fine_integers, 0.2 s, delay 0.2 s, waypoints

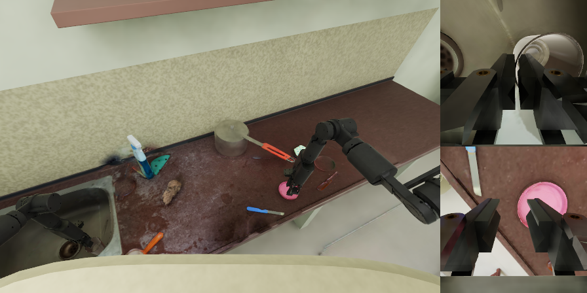R 582 -292 111, 1 5 -100, 98 -18 0, 28. L 415 575 -69, -3 -11 -99, -19 -98 12, 3. Base. Camera 119 2 885, 67 0 -74, 0 -100 0
58249,-29207,11056,-23842,-19959,-696,2758,41465,57496,-6941,30127,-2889,-232,306,0,0,0

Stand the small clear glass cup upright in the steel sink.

59256,-31804,10456,-24095,-20229,-8,2792,41465,57296,-10341,30131,-2882,-204,0,-1,0,-3
